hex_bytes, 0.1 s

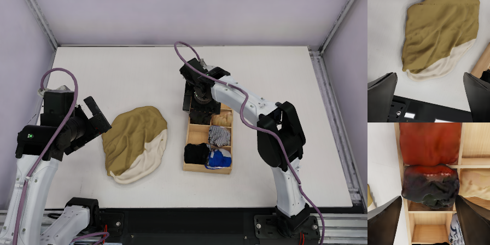R 60 866 545, 1 91 41, 99 4 -10, 69. L -259 727 389, -2 77 64, 85 -32 42, 86. Camera 947, 0 87 50, 100 0 0

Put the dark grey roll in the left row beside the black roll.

7F68038217F47FB7FB32B8008008008017FF7F9000
